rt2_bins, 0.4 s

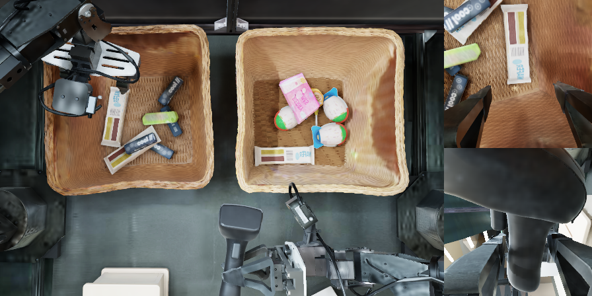R -54 8 239, -1 100 -2, 0 -2 -100, 38. L 264 244 144, -31 14 -94, 15 98 10, 61. Camera 115 20 801, 5 0 -100, 1 -100 0

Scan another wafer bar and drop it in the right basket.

0 128 128 128 128 128 128 255 128 128 128 128 128 129 7
